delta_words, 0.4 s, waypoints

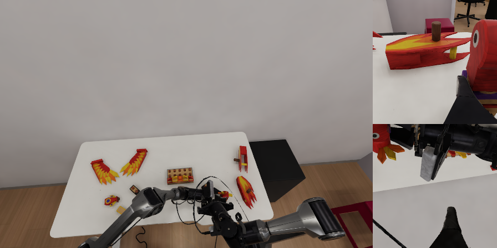R 90 796 234, -23 66 72, -97 -17 -15, 54. L 186 1002 303, 97 26 -2, -2 0 -100, 31. Camera 1073, -1 77 63, 100 1 0

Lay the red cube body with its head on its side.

R left 7 down 18 away 19 tipaway 0 open 20 L right 15 up 94 away 46 tipnear 2 ccw 2 tipright 7 close 31
